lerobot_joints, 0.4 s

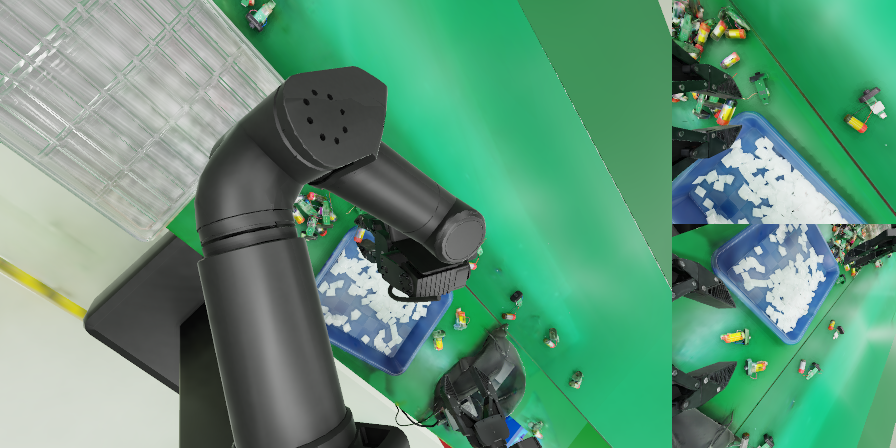R joints 59 -35 -29 -134 -6 21 50, 230 -292 95, 37 53 -76, 82 -57 0, 74. L joints -58 51 -86 -119 135 52 75, 256 146 77, 1 0 -100, -52 -85 -1, 39. Camera 127 495 758, 13 -40 -91, 73 -58 36
{"right_j1.pos": 58.8, "right_j2.pos": -35.4, "right_j3.pos": -28.5, "right_j4.pos": -134.2, "right_j5.pos": -6.0, "right_j6.pos": 21.4, "right_j7.pos": 50.0, "right_grip.pos": 69, "left_j1.pos": -57.7, "left_j2.pos": 51.1, "left_j3.pos": -85.8, "left_j4.pos": -119.0, "left_j5.pos": 135.3, "left_j6.pos": 51.6, "left_j7.pos": 75.5, "left_grip.pos": 36}

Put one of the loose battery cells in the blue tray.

{"right_j1.pos": 58.8, "right_j2.pos": -35.4, "right_j3.pos": -28.5, "right_j4.pos": -134.2, "right_j5.pos": -6.0, "right_j6.pos": 21.4, "right_j7.pos": 50.0, "right_grip.pos": 69, "left_j1.pos": -55.6, "left_j2.pos": 44.7, "left_j3.pos": -90.8, "left_j4.pos": -124.2, "left_j5.pos": 137.8, "left_j6.pos": 30.8, "left_j7.pos": 83.1, "left_grip.pos": 0}
